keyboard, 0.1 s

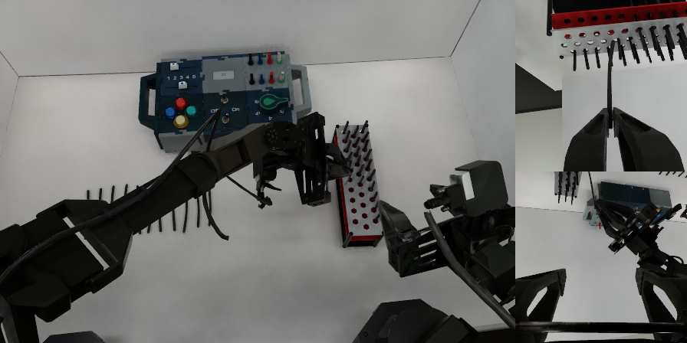R 188 545 218, -30 57 77, -95 -6 -32, 71. L 138 705 340, 70 71 8, 0 -11 99, 3. Camera 931, -2 90 43, 100 2 0

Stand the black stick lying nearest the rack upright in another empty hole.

L> d5 w3 k2 q1 x3
